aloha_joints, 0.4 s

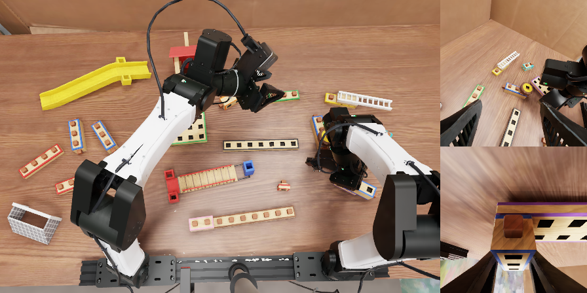R joints 0 96 55 -67 25 -55, 209 -324 59, -24 -43 -87, 87 -50 0, 31. L joints -28 107 89 -18 44 10, 396 -93 253, 18 -89 -42, -91 -32 27, 65. Camera 27 32 872, 34 0 -94, -2 -100 -1
[-0.494, 1.873, 1.555, -0.310, 0.761, 0.172, 0.72, 0.005, 1.678, 0.954, -1.164, 0.430, -0.962, 0.35]

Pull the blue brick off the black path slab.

[-0.494, 1.873, 1.555, -0.310, 0.761, 0.172, 0.72, 0.007, 1.681, 0.970, -1.177, 0.440, -0.966, 0.00]
